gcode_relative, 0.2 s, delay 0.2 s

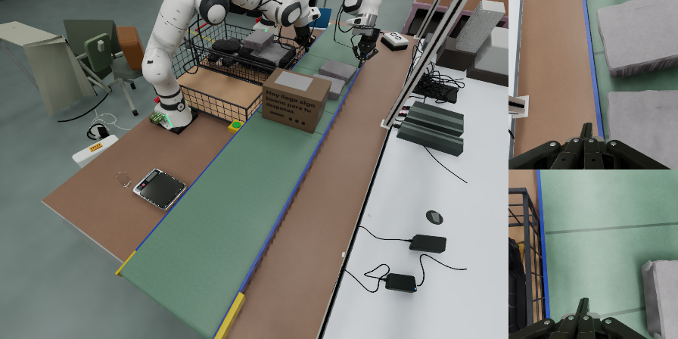R 431 163 222, 23 35 -91, 97 -10 21, 0. L 737 139 225, 8 -44 -89, -99 8 -13, 0. Camera 879 -1129 872, -32 51 -80, 85 52 -1

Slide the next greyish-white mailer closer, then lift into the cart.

T1 G91 G1 X0.3 Y0.5 Z-16.6
T2 G91 G1 X-6.0 Y0.8 Z-19.2 A0.0 B0.2 C-0.1 S0.0
